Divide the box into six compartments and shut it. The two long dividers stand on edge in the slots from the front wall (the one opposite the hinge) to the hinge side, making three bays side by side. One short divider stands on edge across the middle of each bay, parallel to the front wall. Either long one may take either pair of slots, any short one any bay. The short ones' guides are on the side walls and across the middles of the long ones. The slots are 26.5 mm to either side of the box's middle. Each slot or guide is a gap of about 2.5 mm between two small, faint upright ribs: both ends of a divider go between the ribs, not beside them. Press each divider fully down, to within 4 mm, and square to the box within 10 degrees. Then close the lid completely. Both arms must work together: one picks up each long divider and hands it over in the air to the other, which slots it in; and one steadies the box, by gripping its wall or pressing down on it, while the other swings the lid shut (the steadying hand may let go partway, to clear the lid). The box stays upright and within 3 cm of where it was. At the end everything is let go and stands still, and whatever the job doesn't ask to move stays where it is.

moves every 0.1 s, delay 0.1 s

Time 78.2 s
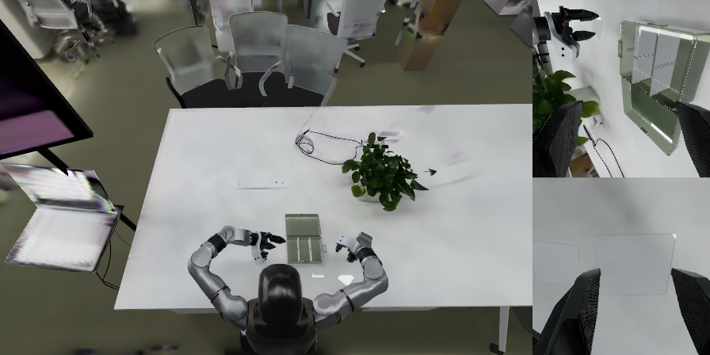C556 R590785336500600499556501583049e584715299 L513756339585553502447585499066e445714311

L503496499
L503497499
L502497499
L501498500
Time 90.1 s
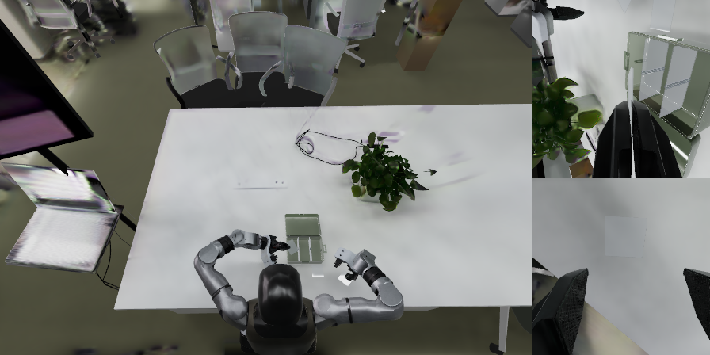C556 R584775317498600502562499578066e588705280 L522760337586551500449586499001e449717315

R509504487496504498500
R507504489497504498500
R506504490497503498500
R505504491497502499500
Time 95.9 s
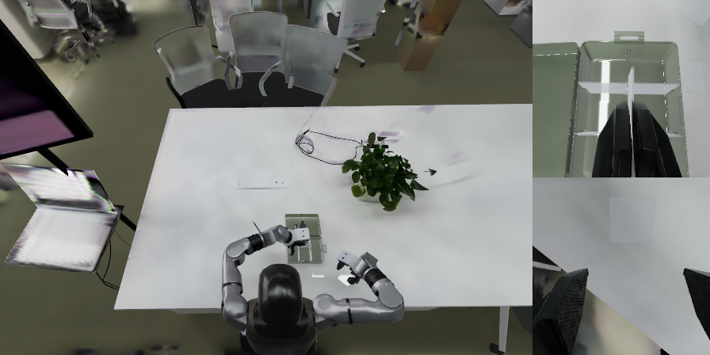C556 R586776314500600499565501576066e588705279 L541772345568573501500501400001e472728322

L500505499
L500505499
L501504499
L500502499
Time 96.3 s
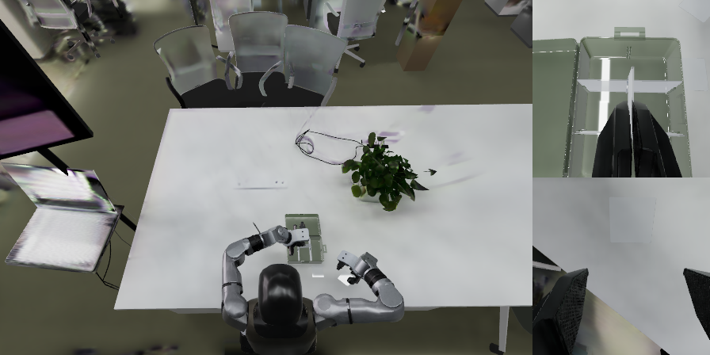C556 R586776314500600499565501576066e588705279 L541774345568573501500501400001e472729322

L499501499499500500500
L498501499498500501500
L497501500
L497501500
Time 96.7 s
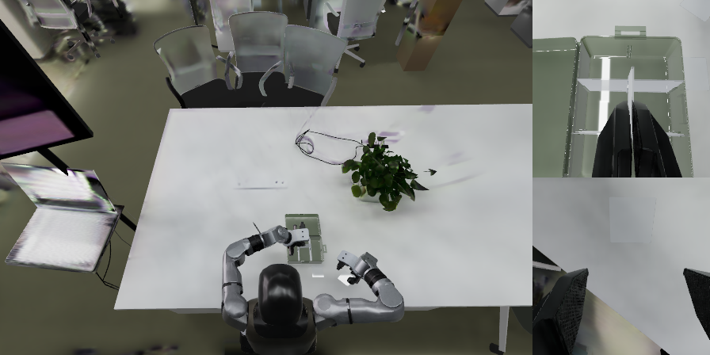C556 R586776314500600499565501576066e588705279 L540774345568574501500501400001e472729322

L498500500498500501500
L497500500
L497500501
L498500499
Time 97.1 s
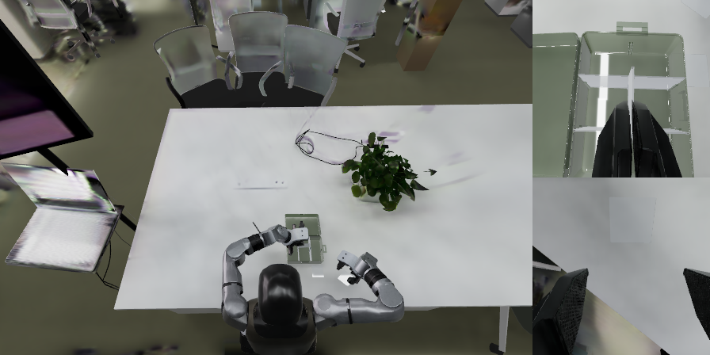C556 R586776314500600499565501576066e588705279 L540774346567574500500500400001e472729322

hold
hold
hold
hold
hold
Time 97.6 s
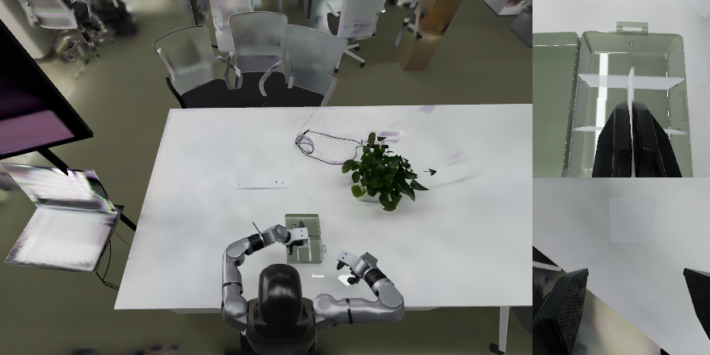C556 R586776314500600499565501576066e588705279 L539774346567574500500500400001e472728322

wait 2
L500500499499500500500
L499500498498501500500
L499500498
L500499499499499500500
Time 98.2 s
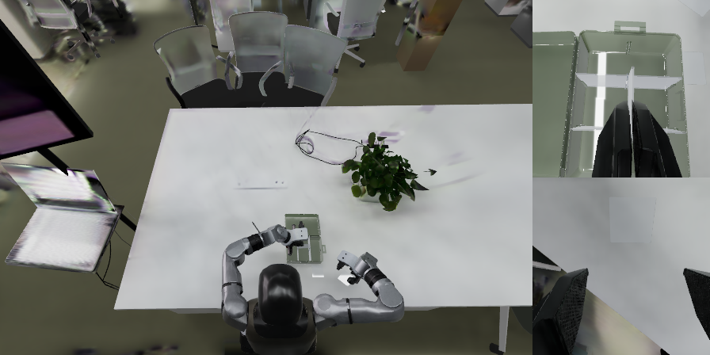C556 R586776314500600499565501576066e588705279 L539774345567575498499498400001e471728322

L500499500500499501500
L501499499500499502500
L501499499500500502500
L502499499501501503500
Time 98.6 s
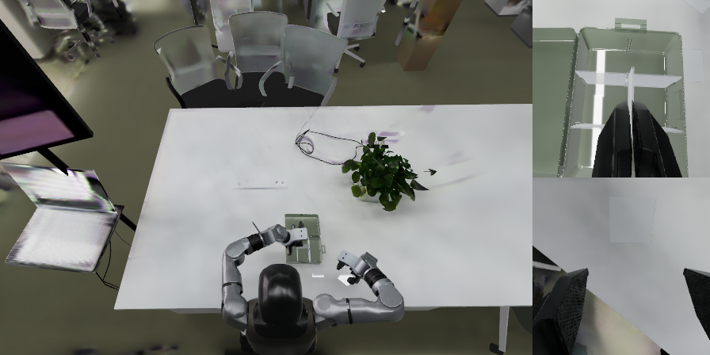C556 R586776314500600499565501576066e588705279 L538774345565576498500498400001e472728322

L503500499501503505500
L503500500501504508500
L501502501501501508500
L499503503501497508500
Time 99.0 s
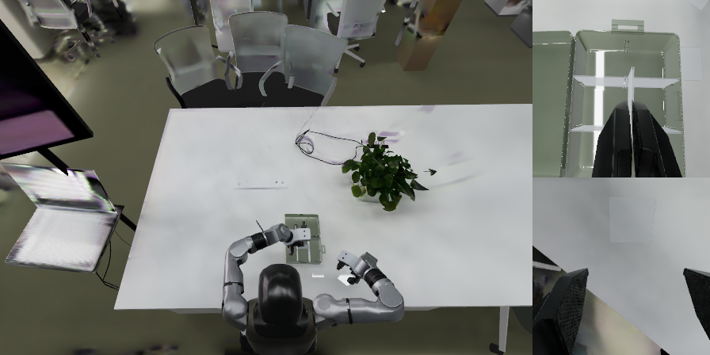C556 R586776313500600499565501576066e588705279 L540774345560580497497499400001e475726323

L499504501501498507500
L499504501501500507500
L499505501500500506500
L498507501500500506500
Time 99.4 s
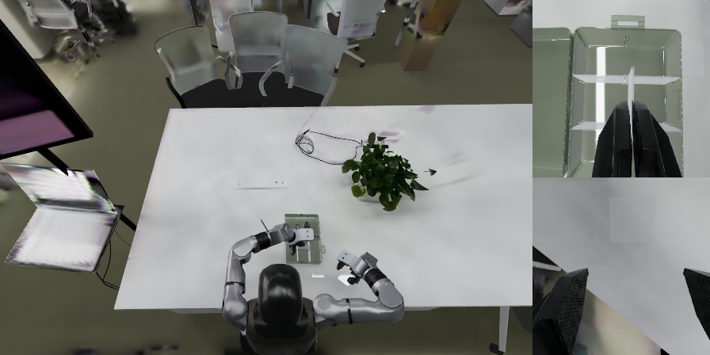C556 R586776313500600499565501576066e588705279 L540774344555584498497499400001e478724323

L497507501500499504500
L497506501500499503500
L497506500
L497506500500500503500
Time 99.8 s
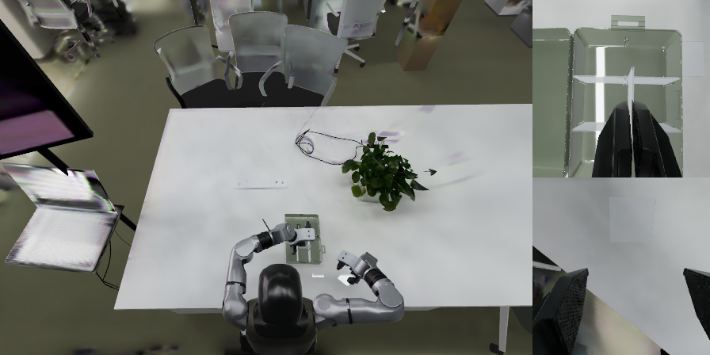C556 R586776313500600499565501576066e588705279 L541774344554584497497499400001e480723323

L497506500
L497506500
L497506500
L497506500
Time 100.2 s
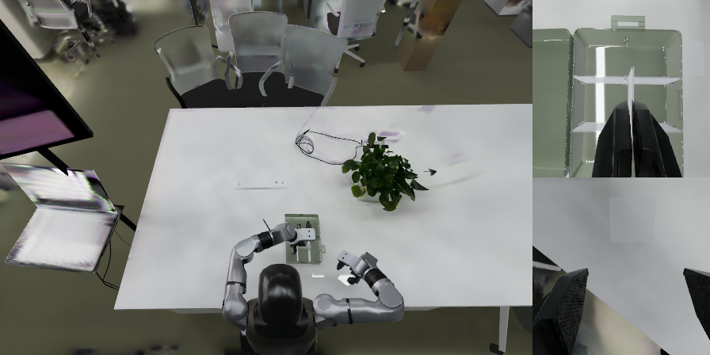C556 R586776313500600499565501576066e588705279 L541774345553585497497499400001e480723323

L497505500
L497505500
L497505500
L497506500
L497506500
L498500500
L500494500500500500500
L500494500
L501495500
L501496501
L501496501
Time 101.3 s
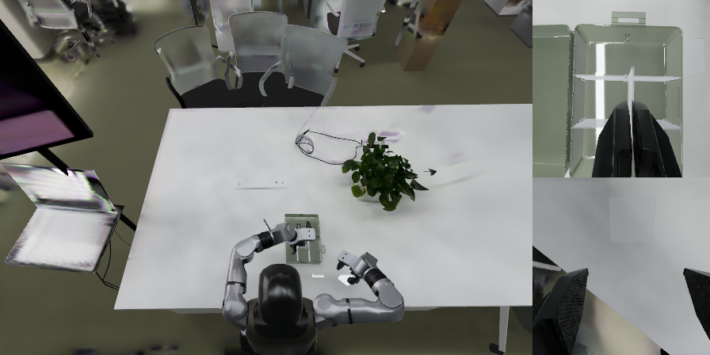C556 R586776313500600499565501576066e588705279 L540773345552586497497499400001e480723323

L501496501
L501496501
L502496500
L502497499
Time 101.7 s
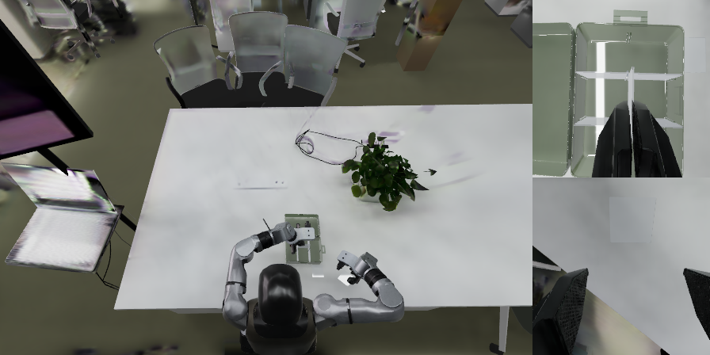C556 R586776313500600499565501576066e588705279 L540773345552586498498499400001e480722323

L502498499
hold
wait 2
L501493500502501495500
L502487499503501490500
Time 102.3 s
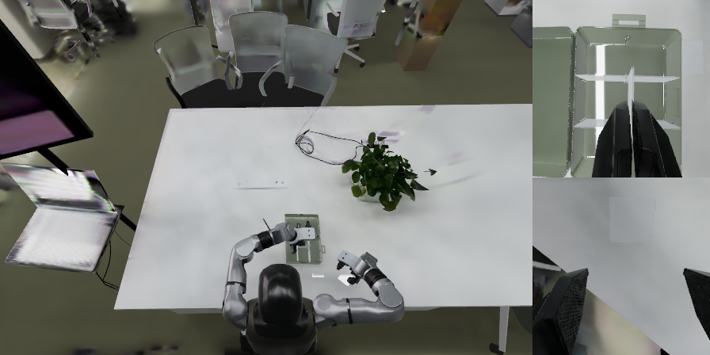C556 R586776313500600499565501576066e588705279 L540772345553585498497500400001e479722323

L503489497502502491500
L503496495500502489500
L501501497499501488500
L499501499499501489500
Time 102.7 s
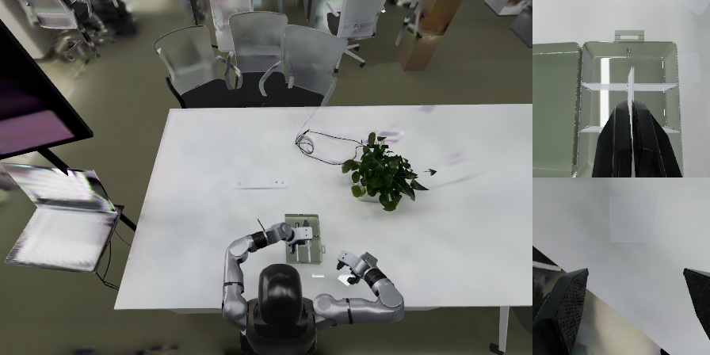C556 R586776313500600499565501576066e588705279 L540770345564577499498501400001e474724323

L502500498500502494500
L502502499
L501505499
L500507499499500500500
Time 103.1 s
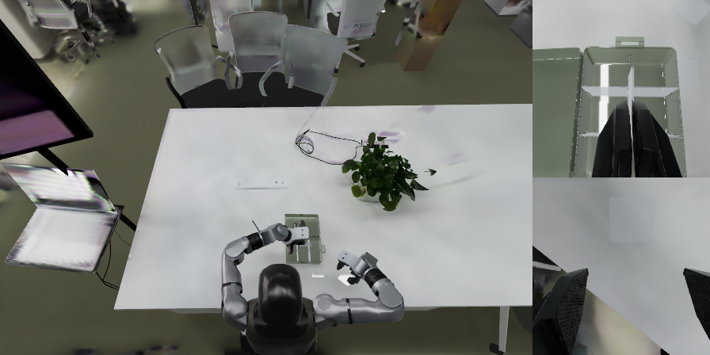C556 R586776313500600499565501576066e588705279 L540770345568573499497502400001e471726322

L500506499
L500506499
L500507498
L500508498
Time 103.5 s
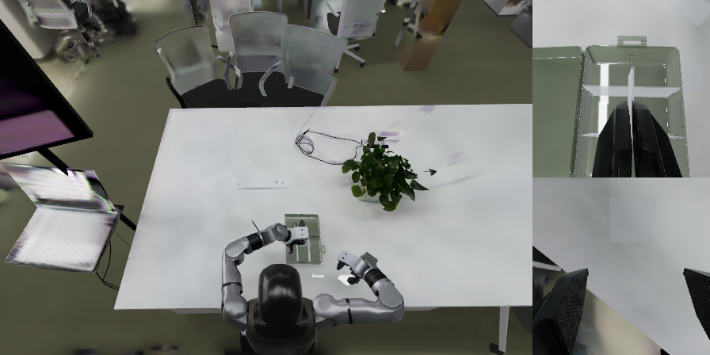C556 R586776313500600499565501576066e588705279 L540771346569573499498501400001e471727322

L500509498
L500508498
L499508498
L499507498
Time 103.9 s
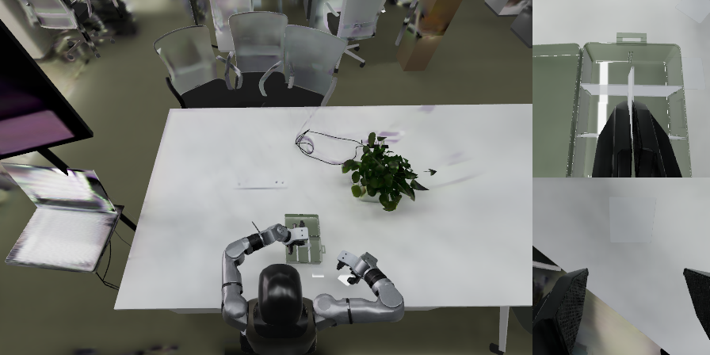C556 R586776313500600499565501576066e588705279 L540772346569573499498501400001e471728322

L500506498499501501500
L500505499
L500504498
L500503498
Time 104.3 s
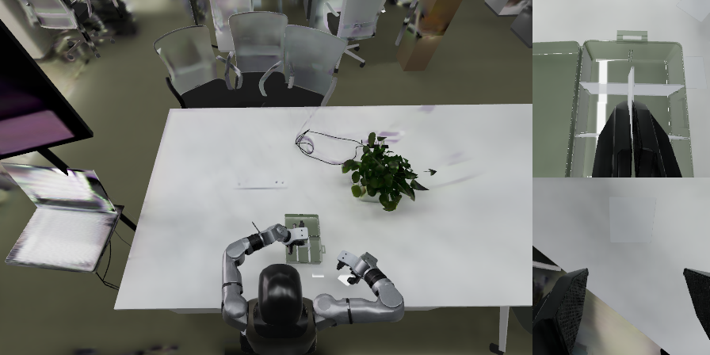C556 R586776313500600499565501576066e588705279 L540773346569573499498500400001e472728322

L500503498
L500503498
L500502499
L500501499
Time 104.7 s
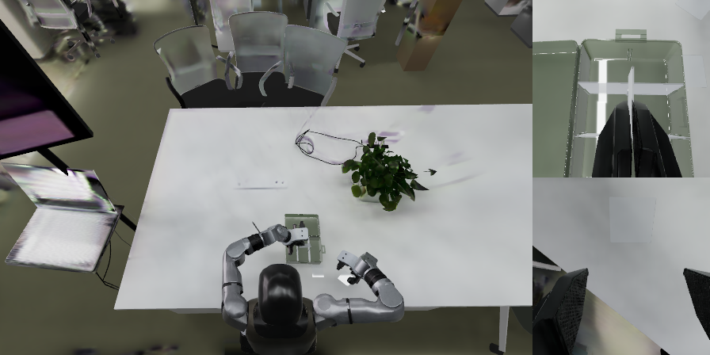C556 R586776313500600499565501576066e588705279 L540774345568573498497500400001e472729322

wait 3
L499501499
L499501497502501501500
L498501498
L496501500500500501500
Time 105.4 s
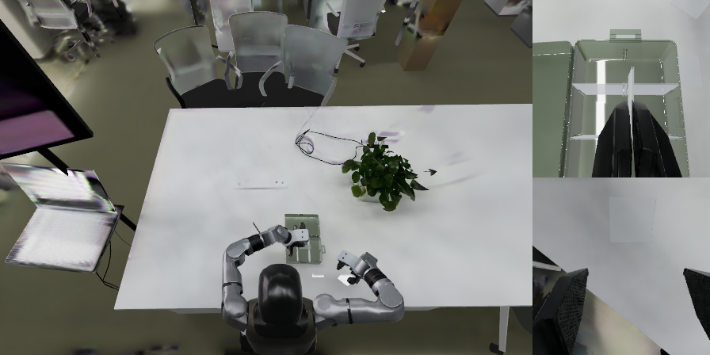C556 R586776313500600499565501576066e588705279 L540774344568574497495500400001e472729322

L496500502
L496500502
L496500503
L496500503499499500500
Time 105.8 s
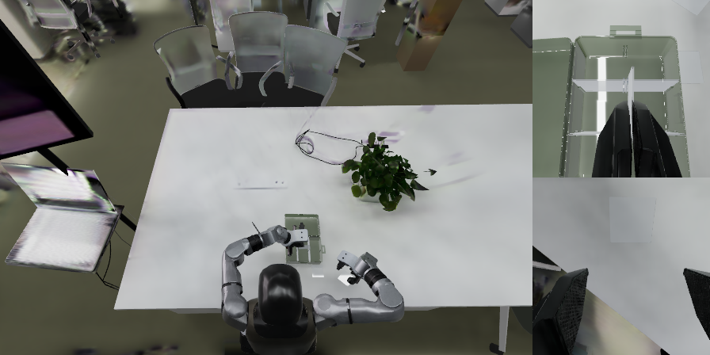C556 R586776313500600499565501576066e588705279 L539774344567574497496500400001e471729322

L496500502498499501500
L496500503
L497500502
L498499502
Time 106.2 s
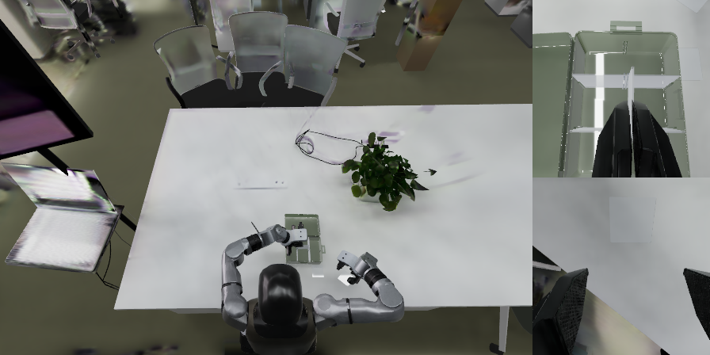C556 R586776313500600499565501576066e588705279 L538774344567574496496499400001e471729322

L499499502
L499499502
L499499502
L499499502
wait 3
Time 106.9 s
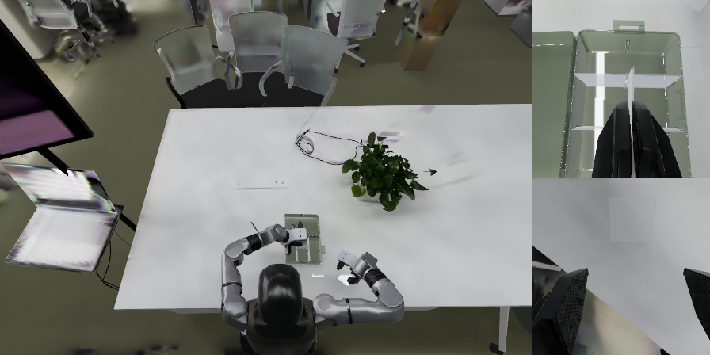C556 R586776313500600499565501576066e588705279 L538774345567574497496499400001e471728322

hold
L500499500500501499500
L499498501500502498500
L500498501500503499500
L500500502
L500501501501502502500
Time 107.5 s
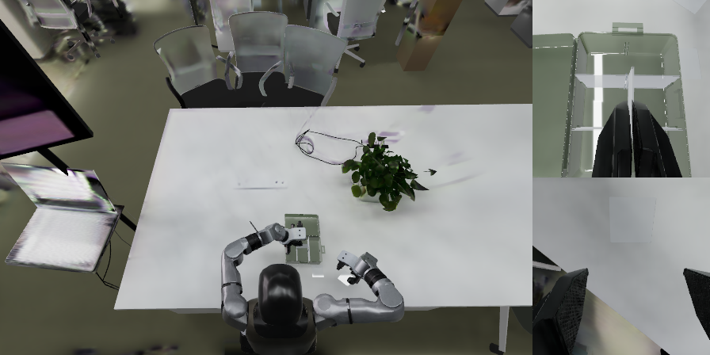C556 R586776313500600499565501576066e588705279 L537774345567574495495498400001e471728322

L501501500501501502500
L501501499502500503500
L501502499501499503500
L502501497501500506500
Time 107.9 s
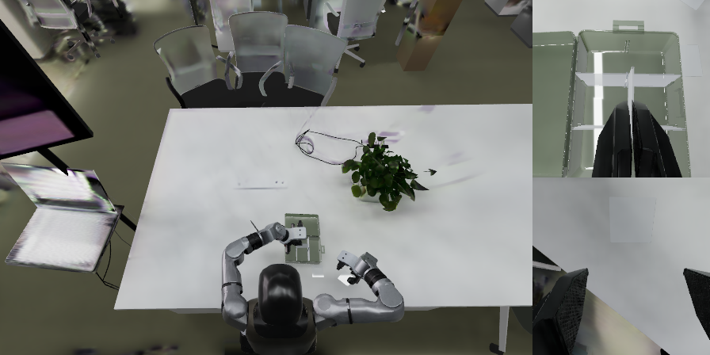C556 R586776313500600499565501576066e588705279 L537774345565575495494499400001e472727322

L502501497501501508500
L501502498501499508500
L500504499500497508500
L500504499500498507500
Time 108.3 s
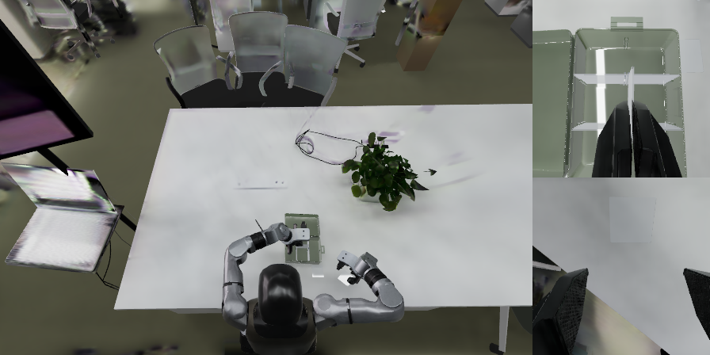C556 R586776313500600499565501576066e588705279 L538774345558581497495500400001e475725323

L500504498500501507500
L500505498499501505500
L499505500500500505500
L499504500500500503500
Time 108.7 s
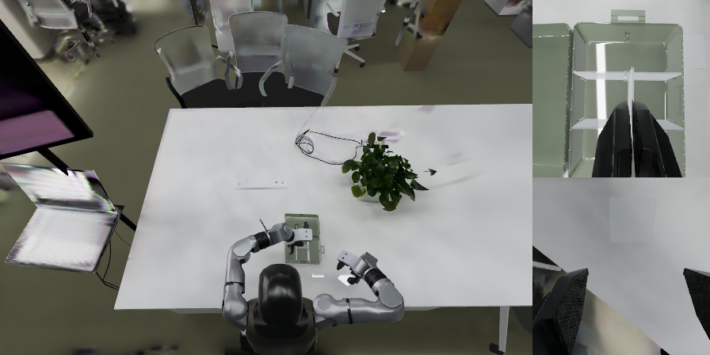C556 R586776313500600499565501576066e588705279 L538775345554584497495499400001e477724323

L499503500
L499502500
L500502500
L500502500
hold
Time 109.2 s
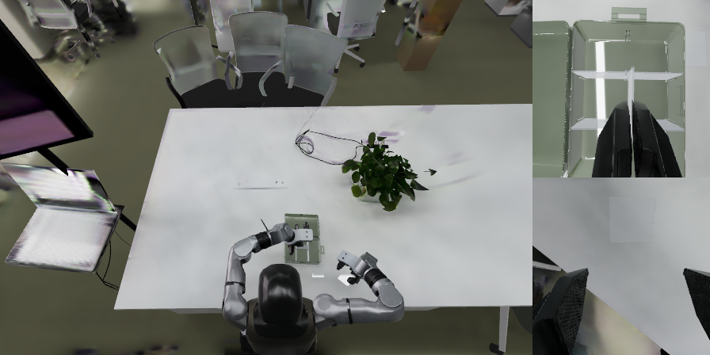C556 R586776313500600499565501576066e588705279 L538775345552585497495499400001e478724323

hold
hold
L500503501
L500504501
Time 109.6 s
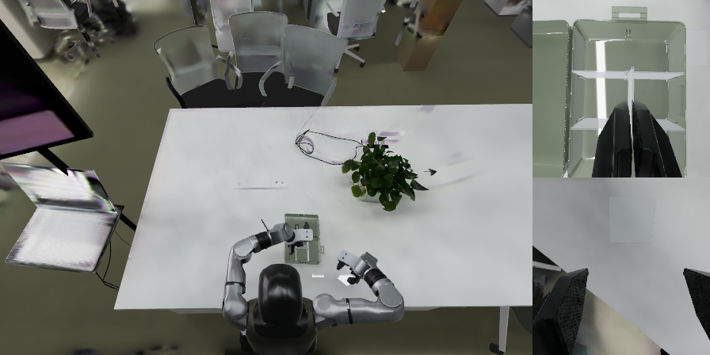C556 R586776313500600499565501576066e588705279 L538775345552585497495500400001e478724323

L500505501
L501505501
L501506500
L501506499500502499500
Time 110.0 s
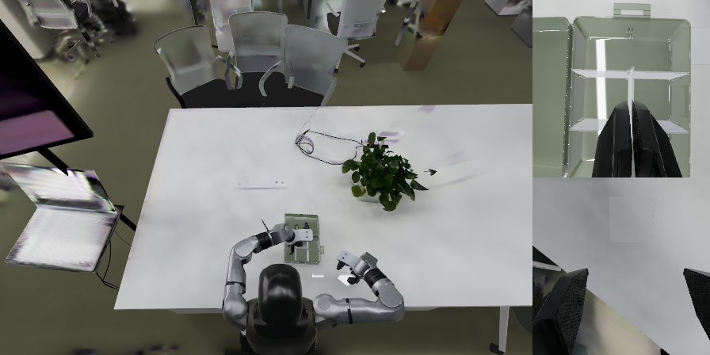C556 R586776313500600499565501576066e588705279 L538777345552586497495500400001e479725322

L500506499
L500507500500500499500
L500508500
L501508500
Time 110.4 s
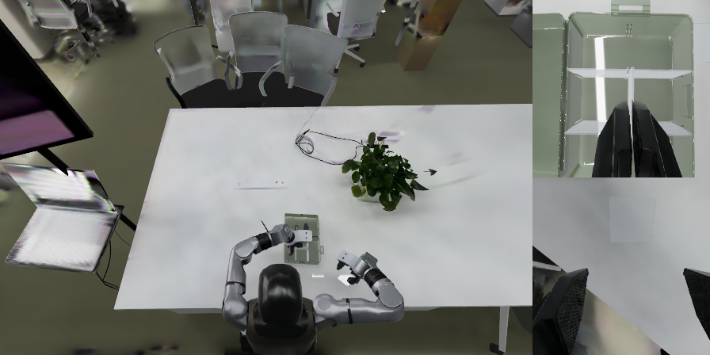C556 R586776313500600499565501576066e588705279 L538779345552585496494499400001e479726322

L501508500
L501508500
L501507500
L501506500
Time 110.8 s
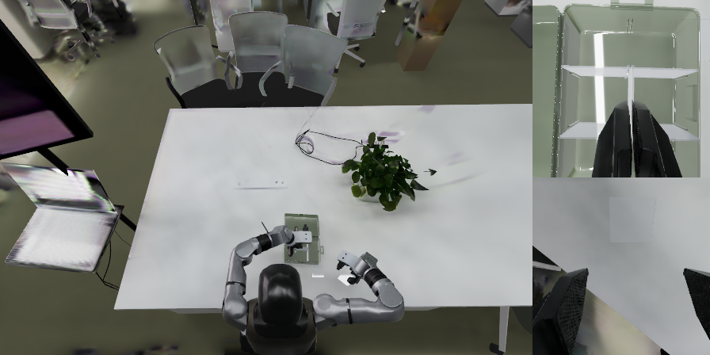C556 R586776313500600499565501576066e588705279 L538782345552585496494499400001e479728322

L501505500
L501505499
L501506499
L501506499
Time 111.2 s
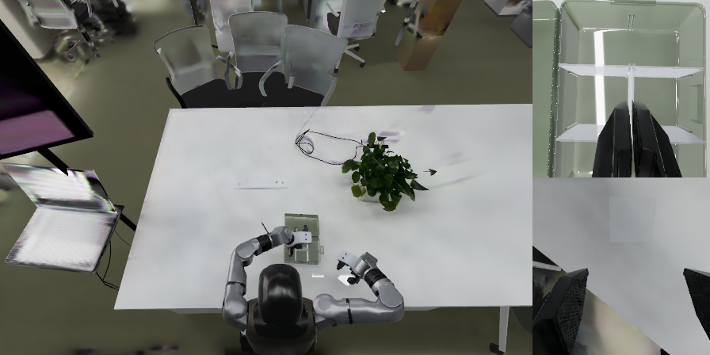C556 R586776313500600499565501576066e588705279 L538784345552585496494499400001e480729322

L501505500
L501504500
L501504499
L500504499
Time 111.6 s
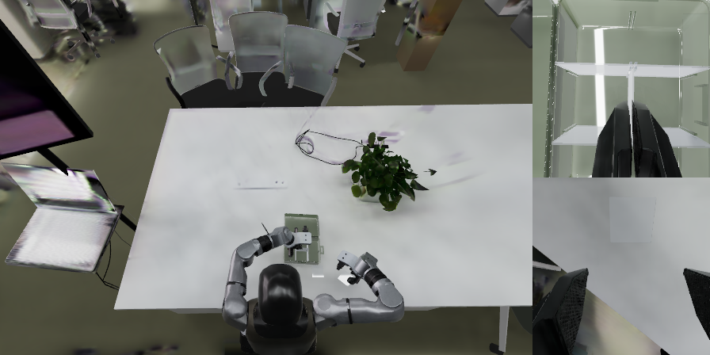C556 R586776313500600499565501576066e588705279 L538785345552585496494499400001e480730322

L500505499
L501505499
L501505499
L501505499
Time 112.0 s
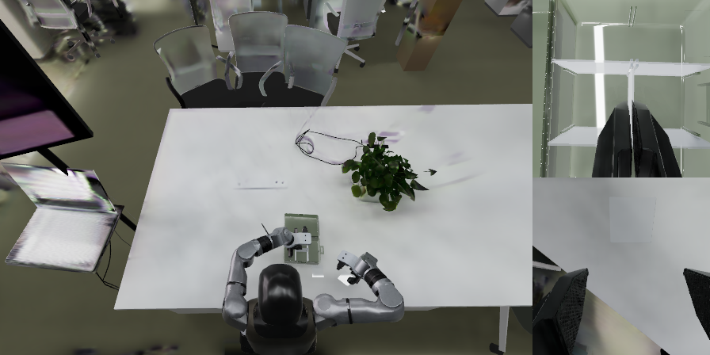C556 R586776313500600499565501576066e588705279 L538786345552585496494499400001e480731321

L500506498
L500505498
L499505498
L499505498
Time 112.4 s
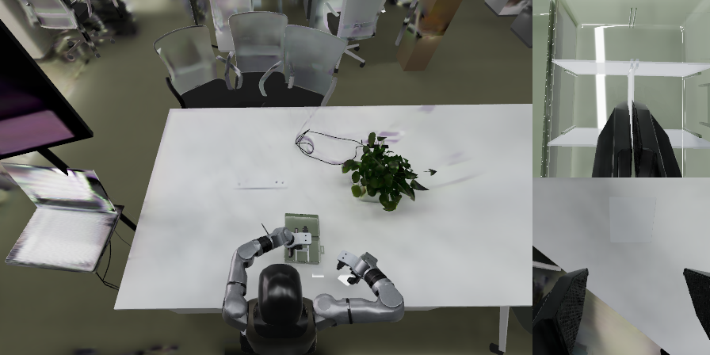C556 R586776313500600499565501576066e588705279 L539786345553585497494500400001e480731321

L499505498
L499505497
L499505498
L498505498
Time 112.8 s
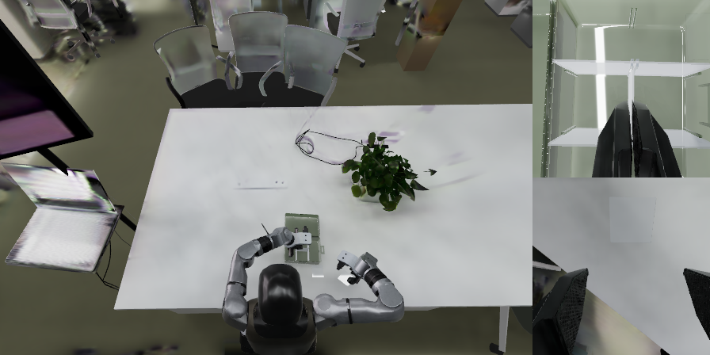C556 R586776313500600499565501576066e588705279 L539786345554584497494500400001e480731321

L498505499
L498504498
L498505498
L498505497
L498505498
L498505498
L498505498500500501514
L498505498500500501512
L498503498499500501507
L501497501
L501497502
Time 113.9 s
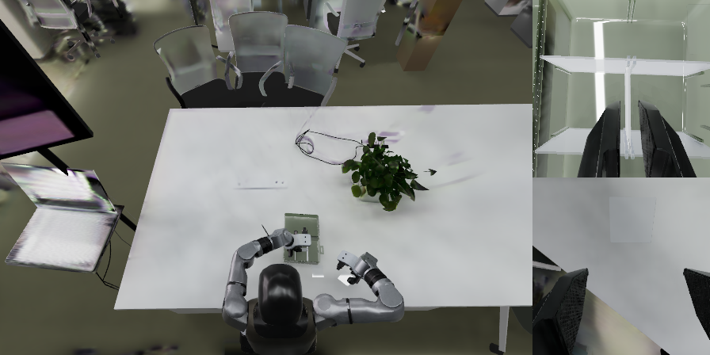C556 R586776313500600499565501576066e588705279 L538789345552585496494499400011e480732321

L501497502
L502491502
L503486502501500498500
L503487501
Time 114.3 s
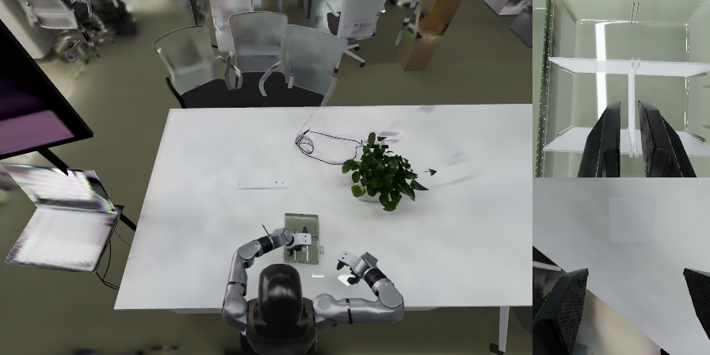C556 R586776313500600499565501576066e588705279 L538786346552586498494501400011e481731321

L502492500
L502495499
L501497500
L501497500
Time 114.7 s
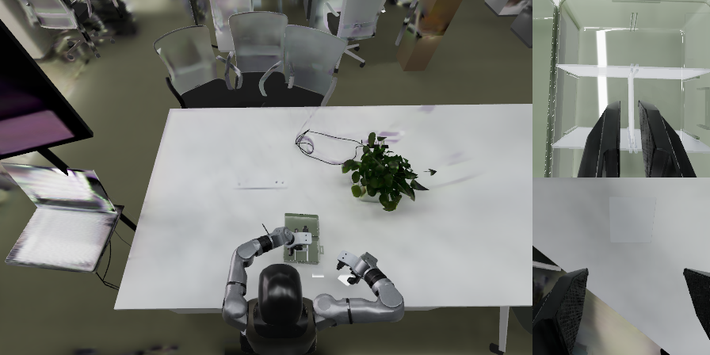C556 R586776313500600499565501576066e588705279 L539785345552585497494501400011e480730322

L501497500
L501497500
hold
hold
hold
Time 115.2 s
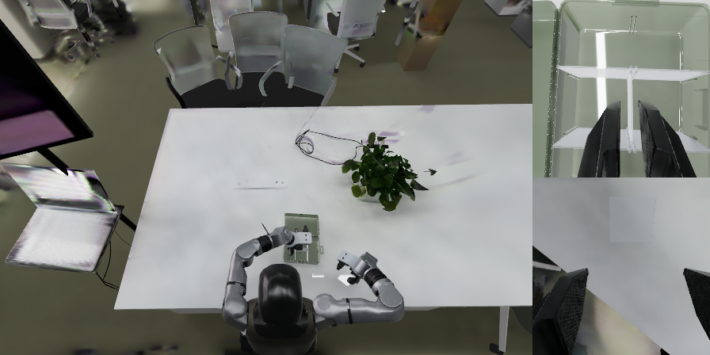C556 R586776313500600499565501576066e588705279 L539784345553585497494500400011e480730322

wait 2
L501502500499501500500
L501503499
L502503499
L501505498
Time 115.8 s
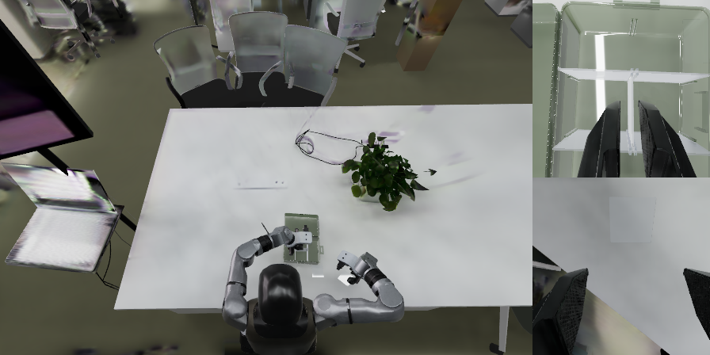C556 R586776313500600499565501576066e588705279 L539784345554584497494500400011e480730321

L501507498
L501507497
L500506498499501501488
L500505499500501501488
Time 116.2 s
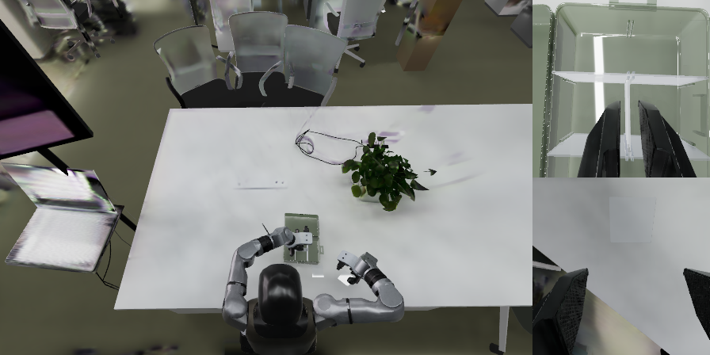C556 R586776313500600499565501576066e588705279 L540785345554584496494499400002e481730321

L500504500
L499504499
L499504498
L498504498
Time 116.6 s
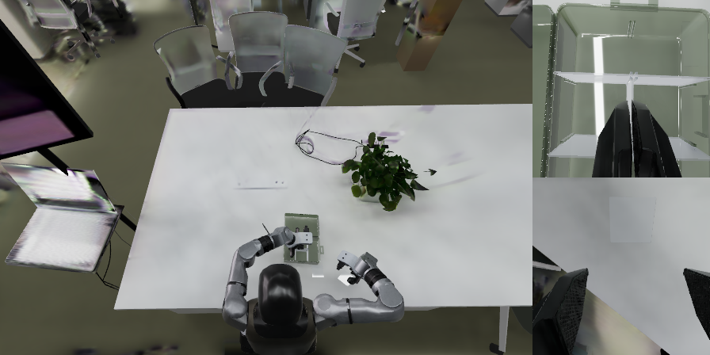C556 R586776313500600499565501576066e588705279 L540785345554584496494499400001e481730321

L498504499
L499504499
L498503499
L498503499
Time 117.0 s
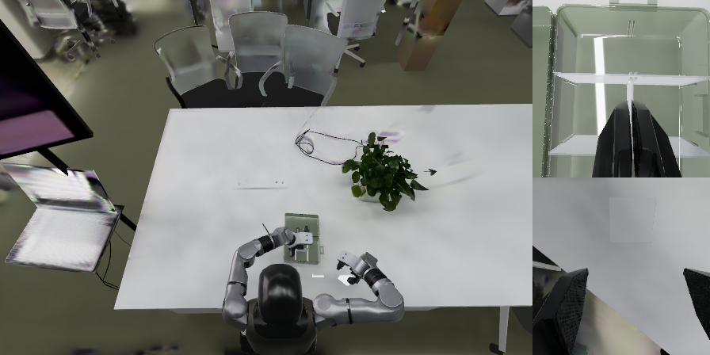C556 R586776313500600499565501576066e588705279 L540785345554584496493499400001e481730321

L499503498
L498503499
L498503499
L499503499
L499503499
L498503499
L498503499
L498503499
L498503499
L499501499
L500499500499501500500
hold
L500499500499502500500
hold
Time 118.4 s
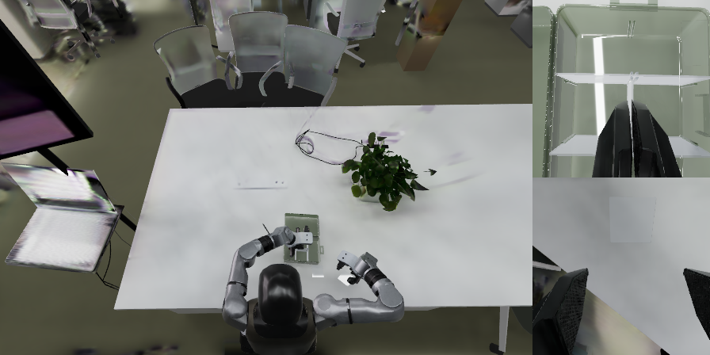C556 R586776313500600499565501576066e588705279 L540785345554584495492499400000e482730321

L501499499
hold
L501500500
L501501500
L501502500
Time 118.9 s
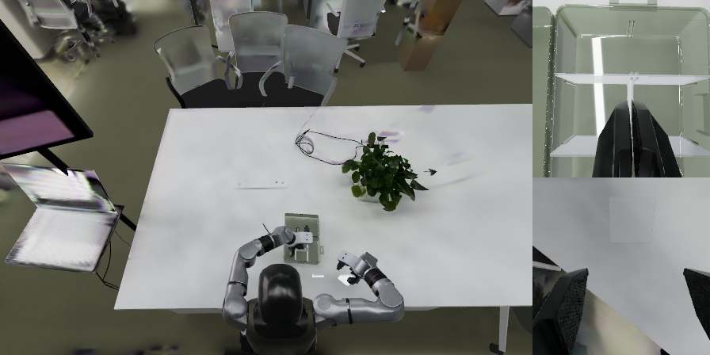C556 R586776313500600499565501576066e588705279 L540785345554584494492498400000e482730321

hold
hold
hold
hold
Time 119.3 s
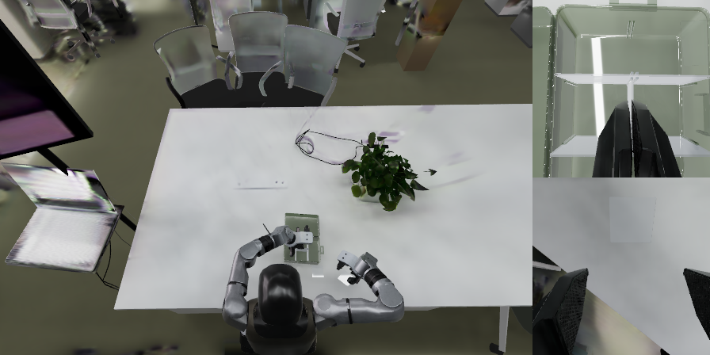C556 R586776313500600499565501576066e588705279 L540785345554584494491499400000e482730321

hold
hold
hold
L500501498
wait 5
L500500499
L499498500
L499498500
L499497500
L499497500
L499498500
L499498500
L499498500
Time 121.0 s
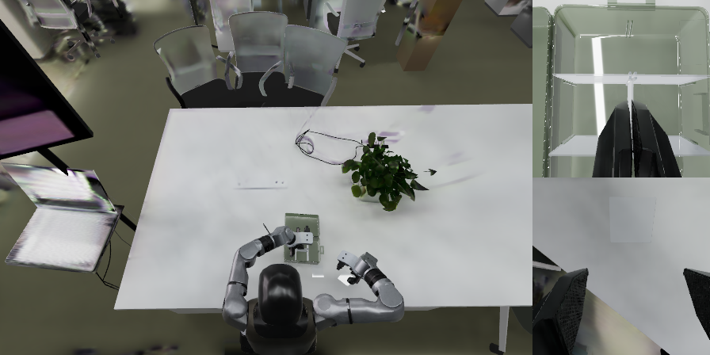C556 R586776313500600499565501576066e588705279 L540785345554584494491499400000e482730321

L499497500
L499498501
L500498501
L500498501
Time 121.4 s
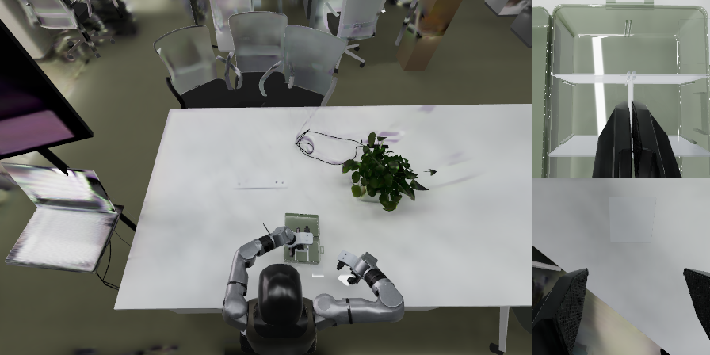C556 R586776313500600499565501576066e588705279 L540785345553584494491499400000e482730321

L500498501
L500498501
L500498501
L500498500
L500498501
L501498501
L501498501
